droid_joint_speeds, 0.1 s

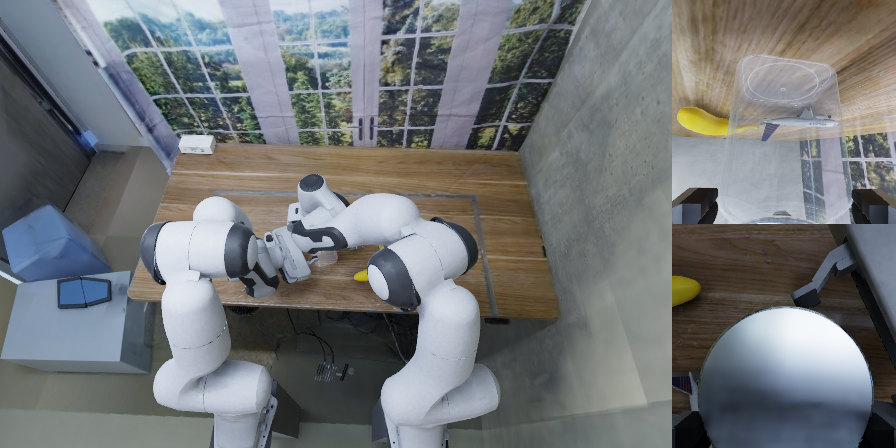R joints 10 25 21 -117 -16 140 -95, 510 55 140, 2 -2 -100, -3 100 -2, 77. L joints -2 25 1 -142 -115 110 33, 473 89 98, 44 -86 -25, 89 46 1, 76. Camera -116 -43 1235, 52 3 -86, 4 -100 -2

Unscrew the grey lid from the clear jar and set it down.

[-0.05, -0.06, 0.06, 0.01, 0.04, -0.07, -0.05, 0.21, 0.00, 0.00, 0.00, 0.00, 0.00, 0.00, 0.00, 0.07]
